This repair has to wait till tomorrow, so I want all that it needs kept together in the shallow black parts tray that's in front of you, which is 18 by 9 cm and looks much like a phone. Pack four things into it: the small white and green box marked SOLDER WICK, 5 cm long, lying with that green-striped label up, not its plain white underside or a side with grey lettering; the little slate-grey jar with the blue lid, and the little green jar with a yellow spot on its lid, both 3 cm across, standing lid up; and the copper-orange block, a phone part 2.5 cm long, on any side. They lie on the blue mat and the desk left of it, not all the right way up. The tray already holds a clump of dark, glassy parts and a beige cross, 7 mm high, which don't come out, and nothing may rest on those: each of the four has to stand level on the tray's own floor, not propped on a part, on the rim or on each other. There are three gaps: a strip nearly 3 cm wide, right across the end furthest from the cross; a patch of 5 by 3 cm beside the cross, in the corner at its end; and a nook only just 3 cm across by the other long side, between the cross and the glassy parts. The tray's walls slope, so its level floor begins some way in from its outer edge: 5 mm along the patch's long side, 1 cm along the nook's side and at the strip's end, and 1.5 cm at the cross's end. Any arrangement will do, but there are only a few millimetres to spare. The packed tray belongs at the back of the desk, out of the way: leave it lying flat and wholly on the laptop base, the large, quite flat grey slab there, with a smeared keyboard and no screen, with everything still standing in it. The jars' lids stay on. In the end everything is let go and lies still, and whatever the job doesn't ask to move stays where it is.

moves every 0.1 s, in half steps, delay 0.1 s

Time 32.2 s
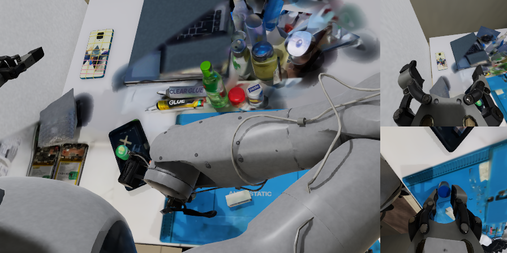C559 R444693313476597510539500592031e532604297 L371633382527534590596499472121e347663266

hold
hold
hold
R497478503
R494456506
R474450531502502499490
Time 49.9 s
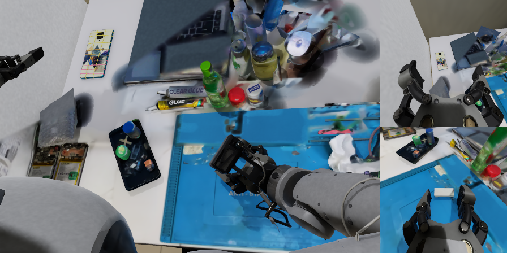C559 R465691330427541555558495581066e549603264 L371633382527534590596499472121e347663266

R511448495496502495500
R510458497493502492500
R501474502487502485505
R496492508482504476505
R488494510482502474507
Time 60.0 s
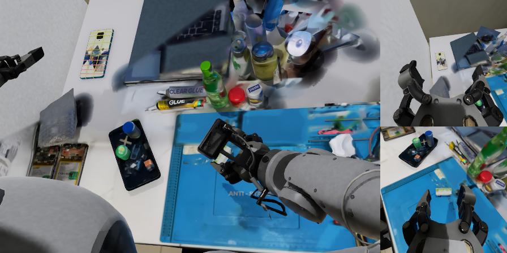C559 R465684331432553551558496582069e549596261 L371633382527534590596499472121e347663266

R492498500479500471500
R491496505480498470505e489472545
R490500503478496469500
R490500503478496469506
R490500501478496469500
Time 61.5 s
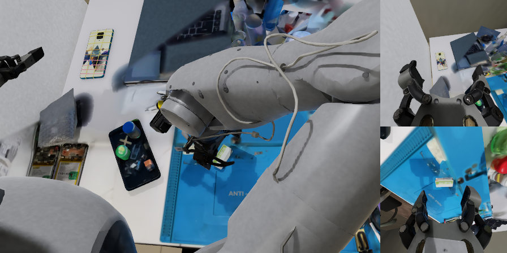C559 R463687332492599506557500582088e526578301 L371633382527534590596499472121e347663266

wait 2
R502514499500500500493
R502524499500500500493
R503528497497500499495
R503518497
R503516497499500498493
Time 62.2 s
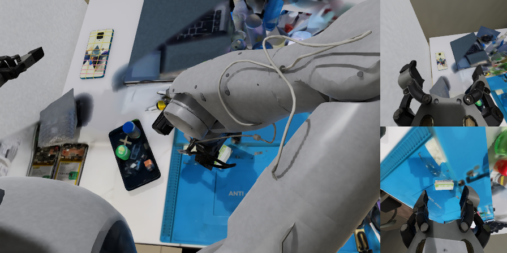C559 R463690333491599506557500582082e525580302 L371633382527534590596499472121e347663266

R501516497500500500493
R503518497500500500495
R503518497
R503518497
R503516497
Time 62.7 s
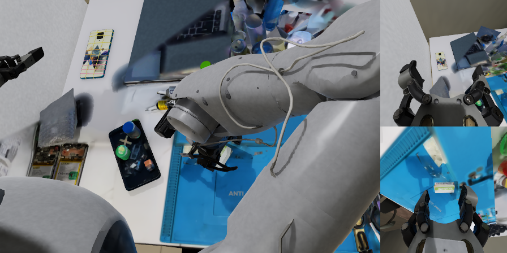C559 R463694332491599506557500582075e525582303 L371633382527534590596499472121e347663266

R504510499499500498463
R504506499499500498463
R504502499499500498475
R504502499499500498491
R504502499499500498491
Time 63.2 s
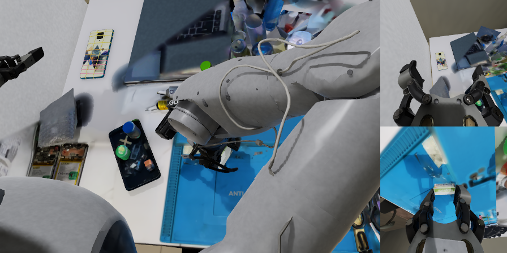C559 R463695332491599506557500582048e524582303 L371633382527534590596499472121e347663266

R504502499500500500491
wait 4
R499478498497502499490
R497454497
R480446502500510500490
R466452504503518501490
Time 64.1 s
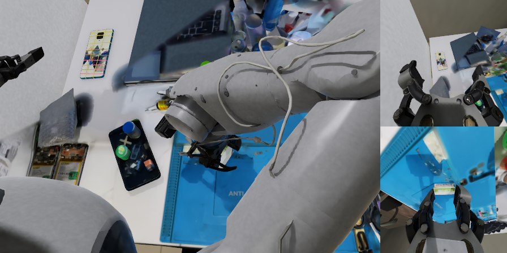C559 R464691331493600504559501581048e524580303 L371633382527534590596499472121e347663266

R449466499500526500490
R440476496497532499490
R433484493497532499490
R432486492497530499490
R432488490498526501490
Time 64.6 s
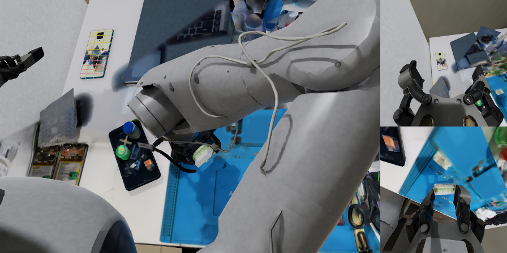C559 R453685330497600504579500561048e519581307 L371633382527534590596499472121e347663266

R432488490499524503490e465528528
R432490490501520502490
R431492488501518502490
R431494486501514502490
R431496486501512504490
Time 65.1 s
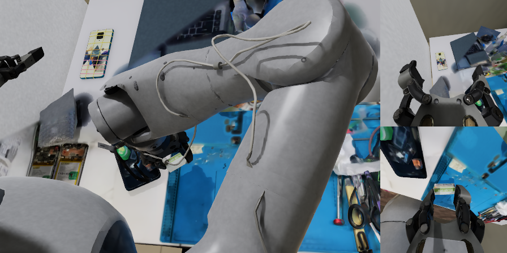C559 R439683328500600504590499543048e509586314 L371633382527534590596499472121e347663266

R432498483503508503490
R435498485505506503490e422454520
R446500489506502500490
R455502491506498500490
R461504489
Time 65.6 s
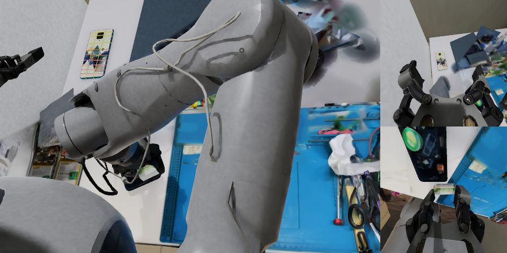C559 R425683324498600506593500536048e495583318 L371633382527534590596499472121e347663266

R477500494
R480500498e468476499
R480500498503500501490e466472498
R480498498
R482498497
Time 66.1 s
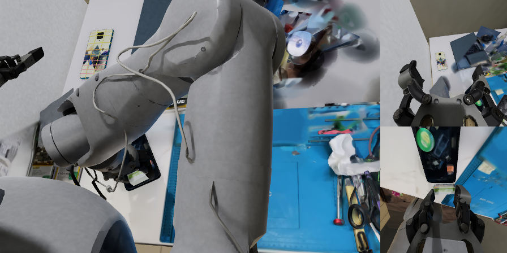C559 R419684322498600507593499536048e487579319 L371633382527534590596499472121e347663266

R482500495503500501490
R479498494e467472495
R477498493e460460492
R489496504
R495498504
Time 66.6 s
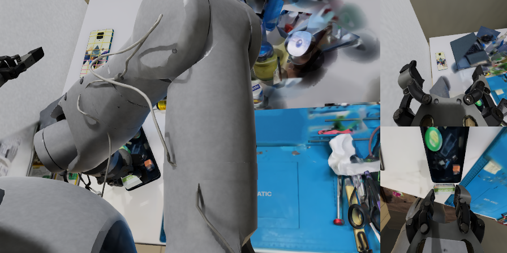C559 R416685321497600508593499536048e481576319 L371633382527534590596499472121e347663266

R496498501e492488496
R496498501e492490496
R496498501
R496498501
R496498499
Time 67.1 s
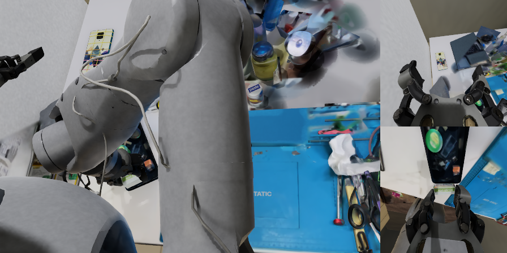C559 R415685321498600509593499536048e479574318 L371633382527534590596499472121e347663266

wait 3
R494510506
R490522514
R496520508e469486495
R499520504e464480492
R502518514
R502518514
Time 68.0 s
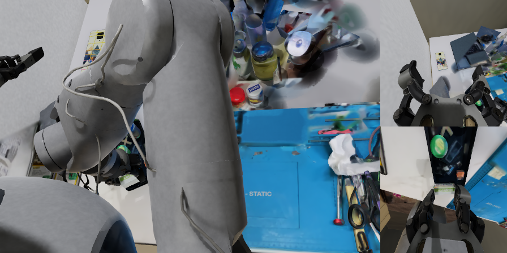C559 R413688323496600509593500536048e474573318 L371633382527534590596499472121e347663266

R502518506
R504518501e480496498
R506516500e480492496
R508514506
R508514504
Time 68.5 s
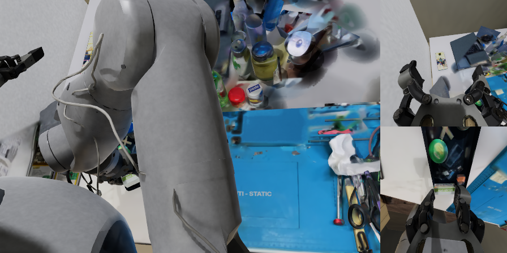C559 R412691324497600509593500536048e470573317 L371633382527534590596499472121e347663266

R506512500
R504508499499500498516
R504506501500500500516
R504504501500500500512
R506504500
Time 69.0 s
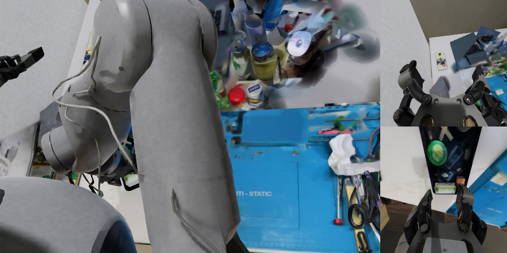C559 R412693324497600509593500536061e469574318 L371633382527534590596499472121e347663266

R506504500
R506504500
R504502501
hold
hold
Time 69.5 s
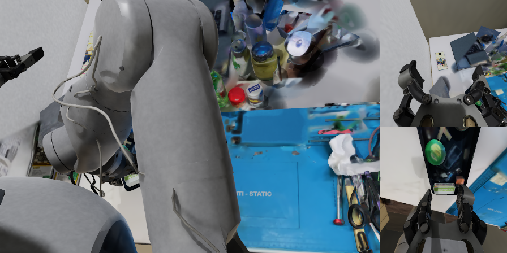C559 R413693324497600509593500536062e470573317 L371633382527534590596499472121e347663266

hold
R500476500
R500452500
R491450513511500503510
R489462524518498505510
R489484531525496507522
R488496541534498508516e486496496
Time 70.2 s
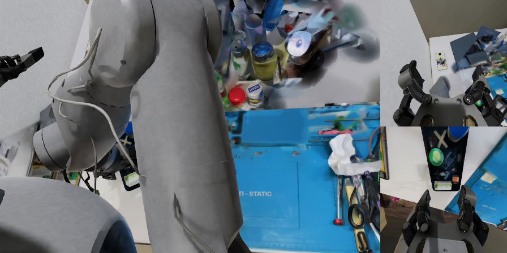C559 R413686328495598518593498537074e471569316 L371633382527534590596499472121e347663266

R490504535531498507525e480502498
R494506529526496504517
R494506523522498504511
R497506509511500501500
R497506505509498501516
